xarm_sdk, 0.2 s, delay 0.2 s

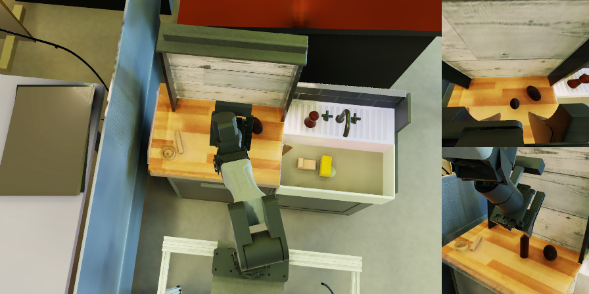R 350 83 195, 71 -1 -70, -1 -100 0, 59. Camera -35 76 1418, 27 3 -96, 10 -100 0
arm.set_servo_cartesian([349.5, 82.5, 195.4, 179.9, -45.3, -0.8])
arm.set_gripper_position(682)

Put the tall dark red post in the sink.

arm.set_servo_cartesian([383.3, 84.5, 149.6, 180.7, -46.3, -0.9])
arm.set_gripper_position(678)
